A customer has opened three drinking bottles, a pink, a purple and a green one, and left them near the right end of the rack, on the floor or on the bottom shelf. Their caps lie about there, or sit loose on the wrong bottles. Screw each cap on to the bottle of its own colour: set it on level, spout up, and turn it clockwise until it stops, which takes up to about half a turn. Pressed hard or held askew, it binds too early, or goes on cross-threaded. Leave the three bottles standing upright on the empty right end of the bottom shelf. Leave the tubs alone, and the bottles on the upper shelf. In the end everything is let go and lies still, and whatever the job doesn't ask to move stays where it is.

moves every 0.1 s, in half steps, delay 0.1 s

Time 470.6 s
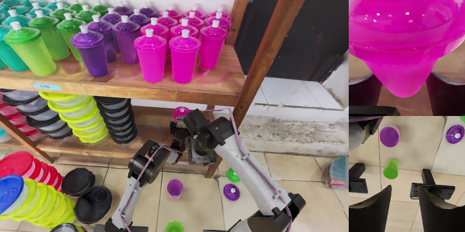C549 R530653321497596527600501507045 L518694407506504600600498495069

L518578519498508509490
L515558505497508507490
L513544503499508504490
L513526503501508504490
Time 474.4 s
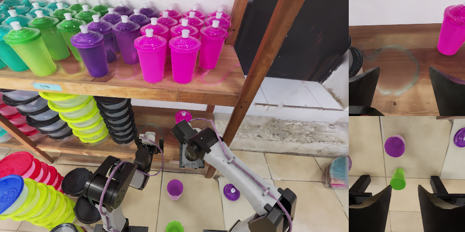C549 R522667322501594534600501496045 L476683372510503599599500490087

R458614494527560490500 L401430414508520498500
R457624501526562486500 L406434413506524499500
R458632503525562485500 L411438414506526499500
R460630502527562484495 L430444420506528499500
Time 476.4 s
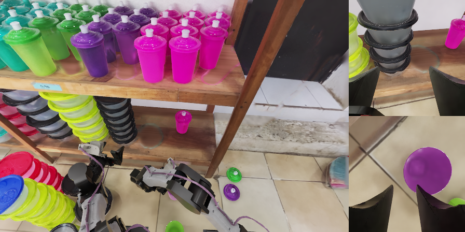C549 R500727326550574545570496429039 L439662348523497597597497476087

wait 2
R504502497
R504502497
R504502497
R504502497
R504502497
R504502497
R504502497
hold
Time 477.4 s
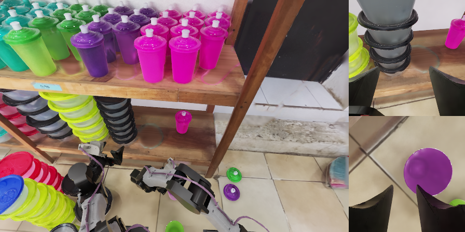C549 R500727326551573546570496429039 L439662348523497597597497476087

hold
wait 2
R505508505
R513518512
R522530518
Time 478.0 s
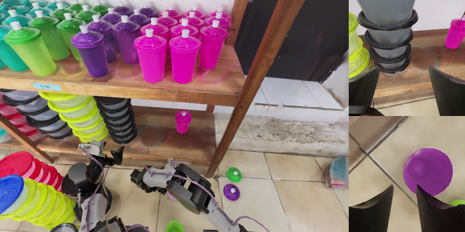C549 R500728326549573546570498429039 L439662348523497597597497476087

R533538524
R533536522497498495500
R530530516496498493500
R519516510499496494500
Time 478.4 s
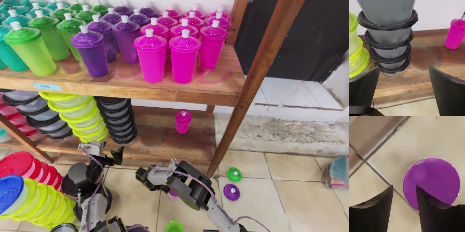C549 R504733329550574545569498428039 L439662348523497597597497476087

R511508506
R509504504
R507502505
R507500505500500498461
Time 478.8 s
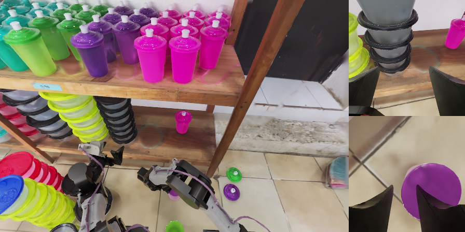C549 R505735330550574546570497429039 L439662348523497597597497476087

R507500505500500498461
R505500505500500498483
R503500504500500498494
R502500502500500498494
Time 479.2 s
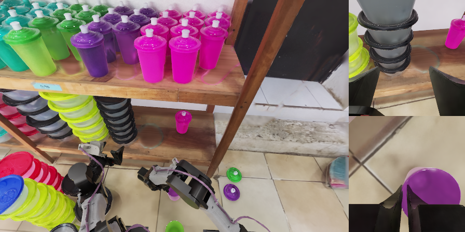C549 R505735330550573546570496429006 L439662348523497597597497476087

R501500504500500500494
hold
hold
hold
hold
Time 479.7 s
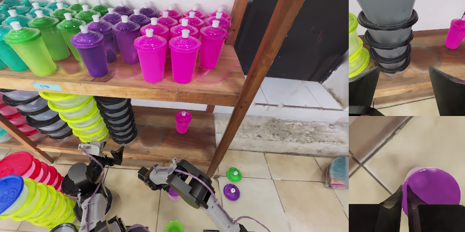C549 R506735331551573546570496429006 L439662348523497597597497476087

hold
R498486500
R498470500
R501436506
R501404514502498502494
R499362533504492509494
R494330552507486515494
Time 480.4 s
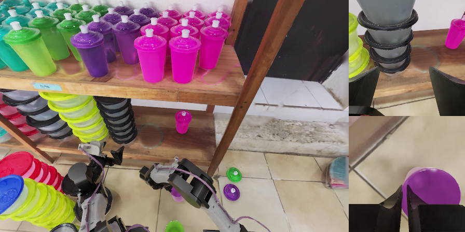C549 R511731329555572542569488429006 L439662348523497597597497476087

R499312553505484515494
R505314544503482514494
R507320533503480514494
R506322529501478514494
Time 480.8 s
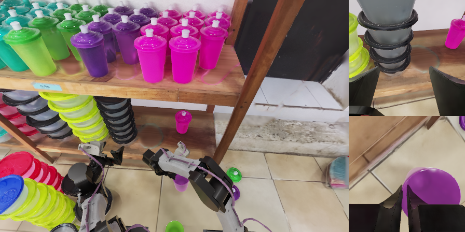C549 R514706337550574544573491433006 L439662348523497597597497476087

R509330545501476514494
R511338563501474516494
R519376592502470512494
R525406609504466507494
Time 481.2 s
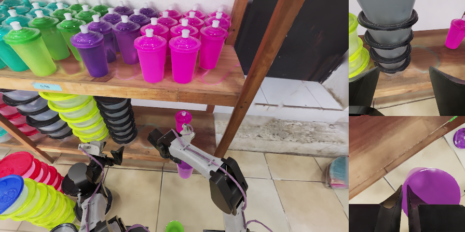C549 R518682349543576549580494440006 L439662348523497597597497476087

R524448618504464501494
R521480620504462497494
R510524590496466493494
R504546558493470493494
